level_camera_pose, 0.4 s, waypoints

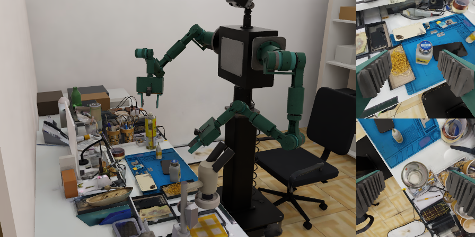R -164 642 1980, -3 99 -17, -99 0 15, 80. L 63 717 1562, -71 71 1, 1 0 100, 60. Camera 915, 0 34 94, 100 0 0
R459660745497599483401500515080 L516679641429571501501500600060

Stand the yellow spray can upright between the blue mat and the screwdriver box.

done
